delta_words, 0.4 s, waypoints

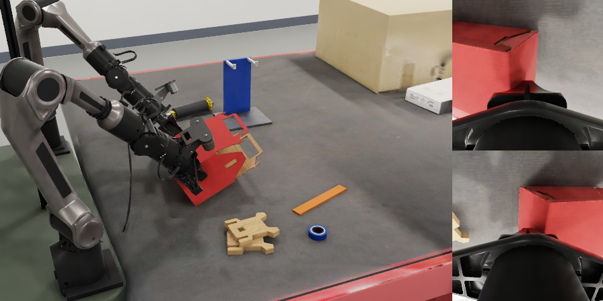R -60 602 1022, 43 75 50, -48 -28 83, 0. L -119 601 1218, 71 68 -18, -9 35 93, 0. Camera 692, 0 47 88, 100 0 0

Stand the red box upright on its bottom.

R left 12 down 4 near 2 tipaway 7 ccw 4 tipright 12 L left 12 down 3 near 27 tipaway 6 cw 2 tipright 12
